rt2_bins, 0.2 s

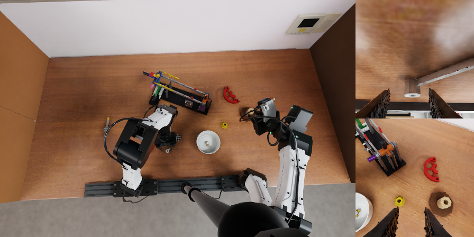R 270 -273 220, 67 31 -67, 42 -91 0, 25. L 174 101 22, -49 -2 -87, 7 -100 -1, 39. Camera 29 56 949, 31 -2 -95, -5 -100 0

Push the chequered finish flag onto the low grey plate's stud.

0 128 128 128 128 128 128 178 127 128 126 128 128 128 139
